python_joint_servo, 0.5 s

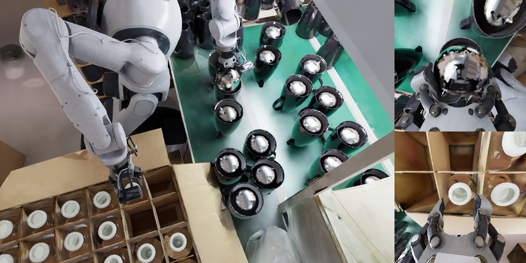R joints -28 89 -14 -132 33 15 33, -84 -578 260, 9 -33 -94, -97 -25 -1, 68. L joints -10 -80 7 -101 -4 30 -63, 334 -99 232, 16 -26 -95, -87 -50 -1, 104. Camera 129 -823 1147, 4 45 -89, 100 -8 0
right.servo_j([-0.483, 1.552, -0.238, -2.308, 0.580, 0.266, 0.582])
right.gripper.move(0.068)
left.servo_j([-0.178, -1.396, 0.123, -1.760, -0.069, 0.520, -1.094])
left.gripper.move(0.104)

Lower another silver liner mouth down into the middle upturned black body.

right.servo_j([-0.467, 1.514, -0.258, -2.292, 0.568, 0.283, 0.559])
left.servo_j([-0.157, -1.402, 0.141, -1.752, -0.056, 0.516, -1.074])
left.gripper.move(0.063)
